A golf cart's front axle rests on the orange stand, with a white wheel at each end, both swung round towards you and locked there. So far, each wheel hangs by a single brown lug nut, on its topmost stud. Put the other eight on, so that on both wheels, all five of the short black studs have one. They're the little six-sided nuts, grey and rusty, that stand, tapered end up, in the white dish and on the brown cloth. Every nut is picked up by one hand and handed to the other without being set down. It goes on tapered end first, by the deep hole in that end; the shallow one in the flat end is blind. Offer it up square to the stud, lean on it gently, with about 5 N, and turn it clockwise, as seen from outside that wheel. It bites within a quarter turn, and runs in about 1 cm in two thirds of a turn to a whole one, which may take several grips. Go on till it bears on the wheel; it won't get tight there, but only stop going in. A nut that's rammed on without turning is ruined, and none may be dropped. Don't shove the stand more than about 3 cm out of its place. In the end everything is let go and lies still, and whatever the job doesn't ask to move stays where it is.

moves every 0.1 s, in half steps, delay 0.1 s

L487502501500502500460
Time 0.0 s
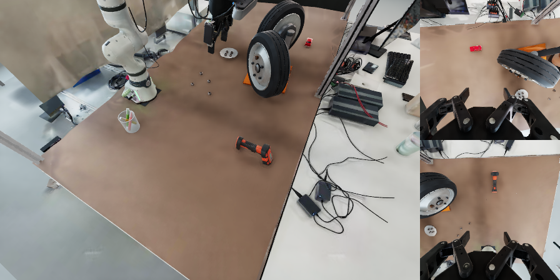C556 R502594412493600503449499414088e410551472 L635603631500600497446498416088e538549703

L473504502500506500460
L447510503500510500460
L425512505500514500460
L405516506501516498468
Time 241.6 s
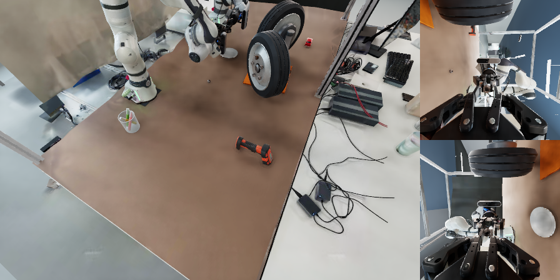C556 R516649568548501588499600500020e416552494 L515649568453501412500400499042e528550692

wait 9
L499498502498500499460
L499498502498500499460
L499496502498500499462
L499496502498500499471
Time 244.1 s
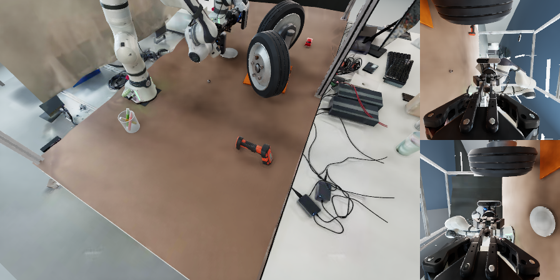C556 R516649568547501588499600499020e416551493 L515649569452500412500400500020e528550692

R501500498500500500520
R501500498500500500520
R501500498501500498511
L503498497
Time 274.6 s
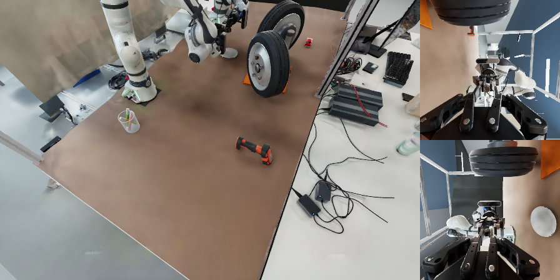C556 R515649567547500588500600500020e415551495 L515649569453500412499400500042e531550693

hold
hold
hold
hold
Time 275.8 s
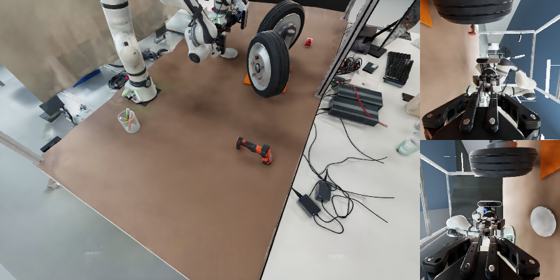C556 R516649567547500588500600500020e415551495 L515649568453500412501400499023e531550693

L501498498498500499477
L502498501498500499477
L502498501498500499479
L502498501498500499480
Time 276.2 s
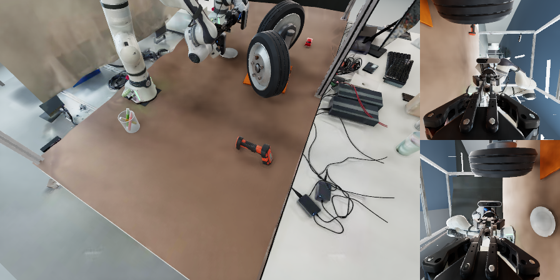C556 R515649567547500588500600500020e415551495 L515649568453500412501400499020e532550693

L502498501498500499480
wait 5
R499498502500500500520
R499498502500500500520
R499498502500500500520
R500498500500500500511
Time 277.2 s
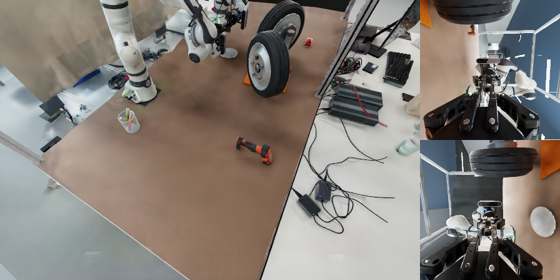C556 R515649567547500588500600500033e415551495 L515649568453500412500400500020e532550693

hold
R501506496
R501506496
R501506496
R501506496
R501504496
R501504496
hold
R496502488 L502502507
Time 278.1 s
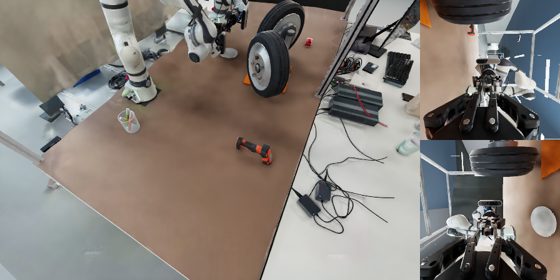C556 R515648567547500588500600500040e415551494 L515649567453500412500400500020e532550692

R492502477 L504506512
R479500460 L508510518505496509490
R470498445 L512514524510494519490
R457492429 L517516533517488533490
R447484417501496496500 L525516536521484540490
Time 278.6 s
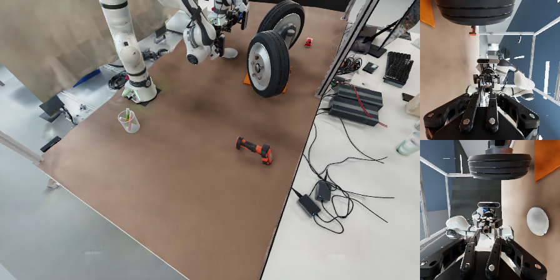C556 R514651563549502587498600499040e414551493 L516650569453500411505400498020e532550693

R445480420504496495500 L532516539523482546490
R445478427504494495500 L537514543524480548490
R452478447504494495500 L542512545523480550490
R459478462504494495500 L544510546521480549490
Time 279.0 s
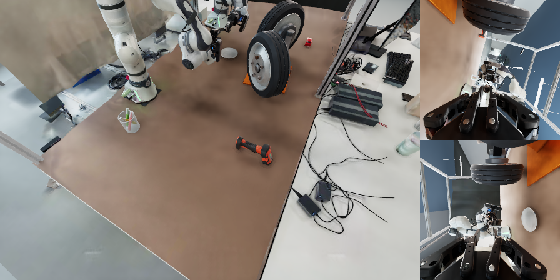C556 R509651551550502587498600498040e410549489 L520654574460499408527405489020e533550693

R469478479504494495500 L546508546519480549490
R476480490504494495500 L549508545519480550490
R482482497504494495500 L550506543519480550490
R484482498504494495500 L550506541516480552490
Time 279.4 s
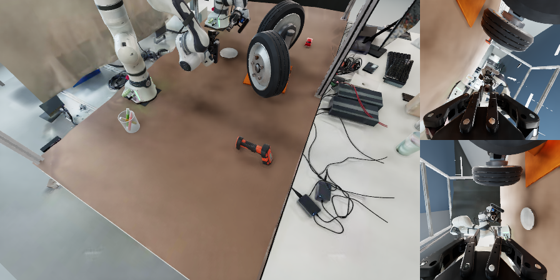C556 R507651548550502587498600499040e408549487 L526657580468499405552416483020e532550695

R486484499504494495500 L551504540516480552490
R486484499504494495500 L551504540514480551490
R489486496501494496500 L554504538514480551490
R491490494 L554502538512480550490
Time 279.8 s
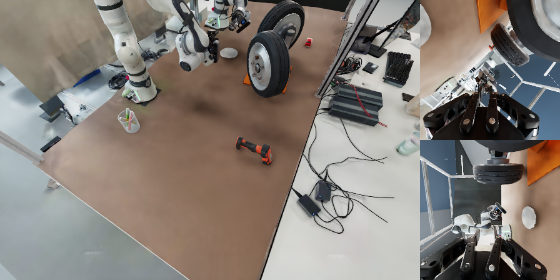C556 R505650548548501588499600500040e408549487 L533658584476499403573434483020e532549696

R495494496 L556502537512480552490
R498496499 L556500537510480551490
L557500535509480553490
L558500534507480552490
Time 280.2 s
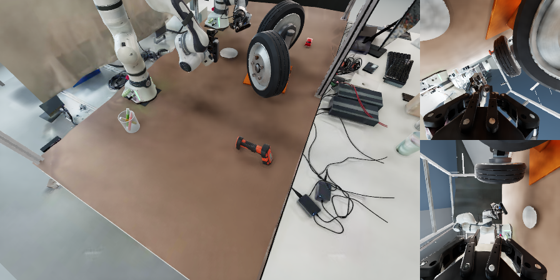C556 R505648547547500588500600500040e407548486 L541660589485499401589457486020e532549697

L557500531507480552490
L557500531505480552490
L557498531505480553490
L559498530503480553490
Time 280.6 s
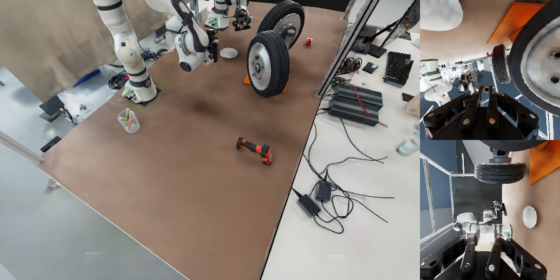C556 R505648547547500588500600500040e406548486 L549661592493499400598482493020e533549698

L559496530501480552490
L560496528501480552490
L561496526500480554490
L560496524498480553490
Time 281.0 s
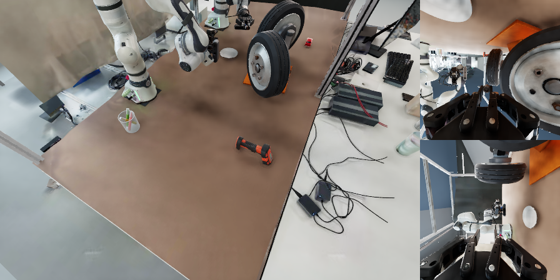C556 R505648547547500588500600500040e406548486 L558661595502499400600509502020e534549699

L560496524496480552490
L560496522496480552490
L561496520494480554490
L562496516494480554490
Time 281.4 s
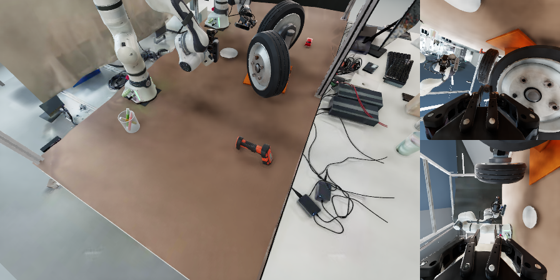C556 R505648547547500588500600500040e406548486 L566661598510499401593535509020e535549699

L564494512491480555490
L564492508491480555490
L566492502489480554490
L566492496489482554490
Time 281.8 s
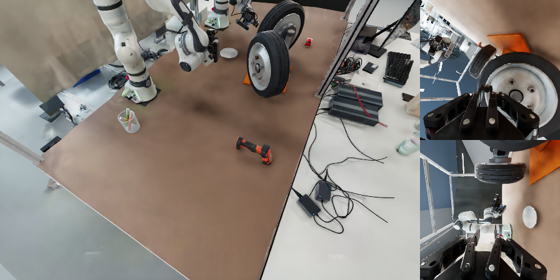C556 R505648547547500588500600500040e406548486 L575661600519499402579560515020e536549700

L566492492490482552490
L562494486491482550490
L548498487495486539490
L539500483494486536490
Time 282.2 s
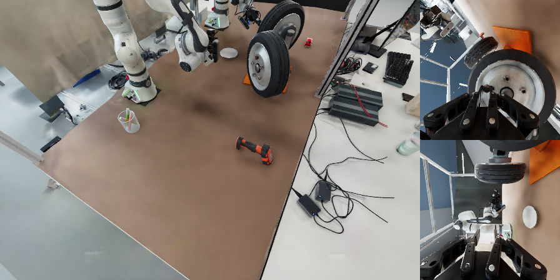C556 R505648547547500588500600500040e406548486 L583658599527497404561578515020e536549700

L531502482494488536490
L525502480495488535490
L514504480498492527490
L511504478497492529490
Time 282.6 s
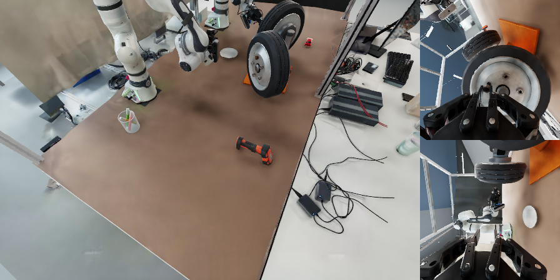C556 R504648547547500588500600500040e406548486 L588657598532497405548587513020e536549700

L509504478496490533490
L509504478495488535490
L507502477492488536490
L504502478492488538490
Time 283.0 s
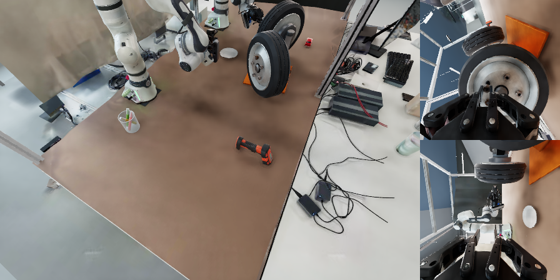C556 R504648547547500588500600500040e407548486 L590657597537497407535593511020e536549699

L502504484476492572490
L503506488460494607490
L505508493450496633490
L507510494444496646490
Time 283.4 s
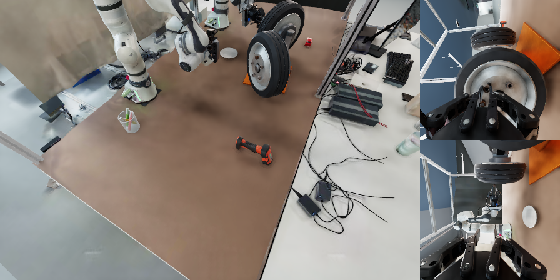C556 R504648547547500588500600500040e407548486 L590656595538497408500600496020e536549699

L505510493442496651490
L505510493440496657490e548506541
L505508493439496659490e579514568
L507506494435496664490e629532609
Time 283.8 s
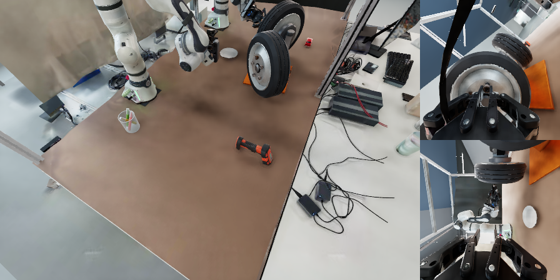C556 R505648547547500588500600500040e407548486 L589657595538498408438573472020e539550702

L511498494447496629490e617532600
L513490490462496584490
L509490488480498544490
L499498487492500525490
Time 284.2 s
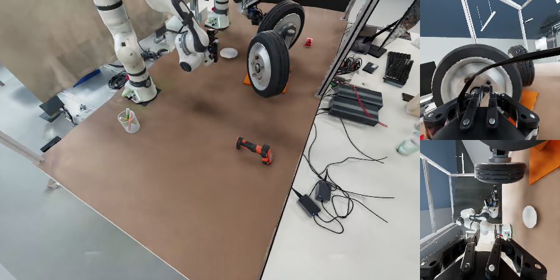C556 R505649547547500588500600500040e407548486 L591657596542498409412522459020e550552711

L491502486499502514490
L490504487503504510490
L496504490502502505490
L501504496
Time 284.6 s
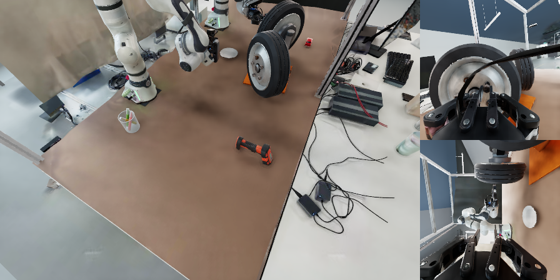C556 R505649547547500588500600500040e407548486 L590657595541498409410514459020e554554714

L504504500
L502504501
hold
hold
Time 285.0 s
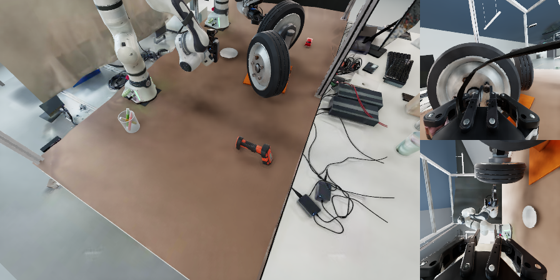C556 R505649547547500588500600500040e407548486 L590657594541499409410513459020e554554714

hold
hold
hold
hold
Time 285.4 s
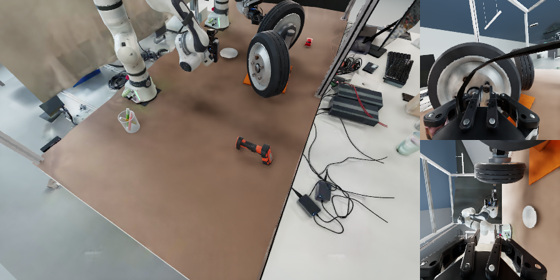C556 R505649547547500588500600500040e407548486 L590657594541499409410513459020e554554714

hold
hold
hold
hold
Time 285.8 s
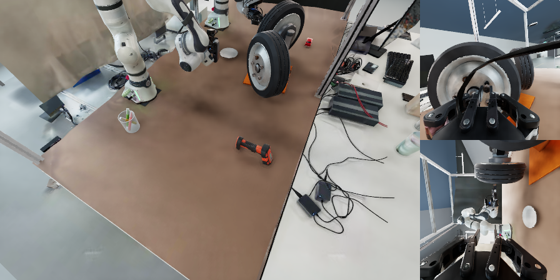C556 R505649547547500588500600500040e407548486 L590657594541500409410514459020e553553713

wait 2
L502496494
L504496489
L504496489e549524534
L505498487499498502490e563534547
L508500486
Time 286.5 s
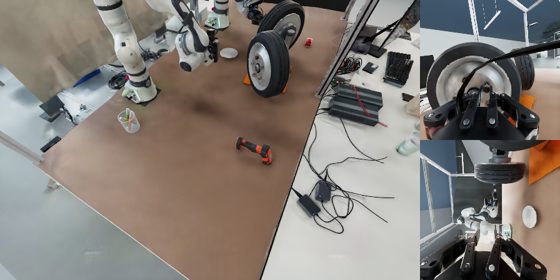C556 R505649547547500588500600500040e407548486 L591657593541499409410514459020e554554713

L507500488
L509502488e588556567
L506502491e588560571
L503502493
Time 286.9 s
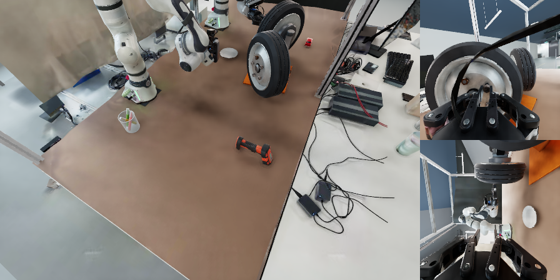C556 R505649547547500588500600500040e407548486 L592657592542500409410514458020e559557717

L503498497
Le556546554
Le543536543
hold
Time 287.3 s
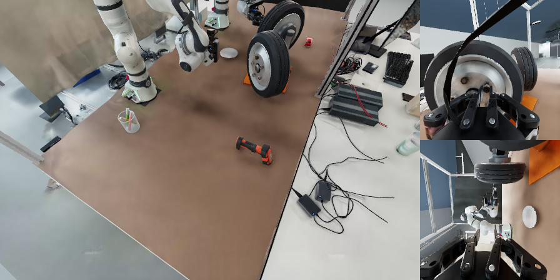C556 R505649547547500588500600500040e407548486 L592657591543500410410513457020e566561722

L502496501
hold
hold
L496498499
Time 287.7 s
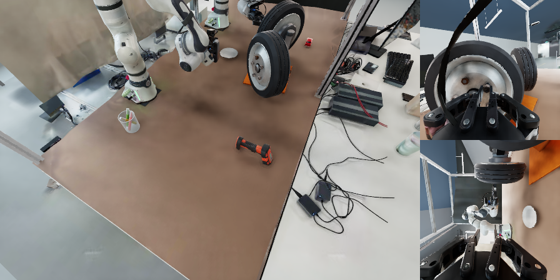C556 R505649547547500588500600500040e407548486 L593657591542500409410513458020e569564726

L496500499
hold
hold
hold
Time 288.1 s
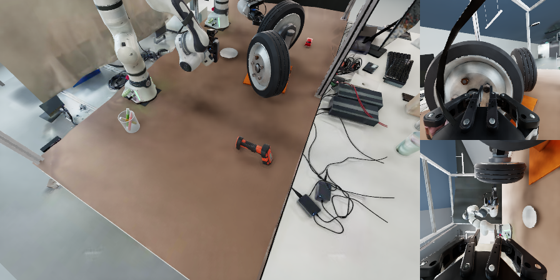C556 R505649547547500588500600500040e407548486 L592657591542499409410513458020e570565727

L500502494
L503504488501500498490
L505504487e528524507
L504506489e527524508
L505506493
L504504495
L504502495
